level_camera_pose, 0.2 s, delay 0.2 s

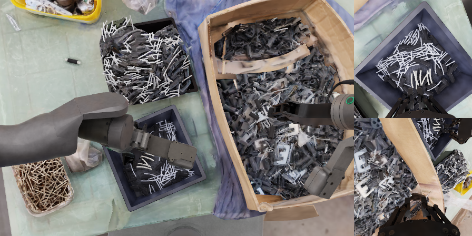R 186 880 141, -56 82 13, -80 -58 18, 19. L -72 1006 89, 17 98 -6, -27 -1 -96, 8. Camera 1059, 0 99 15, 100 0 0
R547720285444582513420442518019 L482752272517598494473499404008

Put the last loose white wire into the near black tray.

R547720285444582513420442518020 L481746273517598495474500404007
